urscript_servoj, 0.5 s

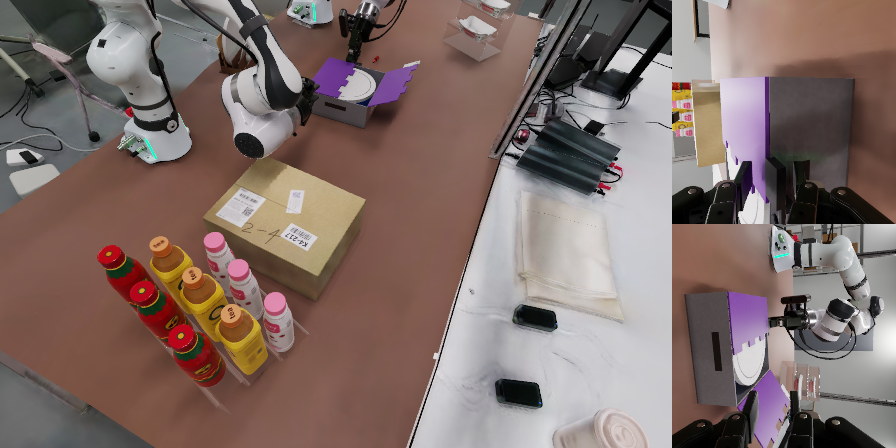R joints 21 9 -28 -140 77 91 121, 422 -313 231, -9 97 -20, -1 20 98, 30. L joints 39 62 -73 -134 -132 177 -60, 351 111 94, 7 -88 -47, -5 47 -88, 35. Camera 846 -1122 841, -22 55 -80, 90 44 6
servoj([0.3623, 0.1547, -0.4930, -2.4521, 1.3400, 1.5855, 2.1123]) # right
rq_move(166) # right
servoj([0.6808, 1.0884, -1.2695, -2.3334, -2.3005, 3.0845, -1.0474]) # left
rq_move(151) # left

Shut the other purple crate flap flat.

servoj([0.6832, 1.0754, -1.2706, -2.3433, -2.2889, 3.0755, -1.0583]) # left
rq_move(150) # left
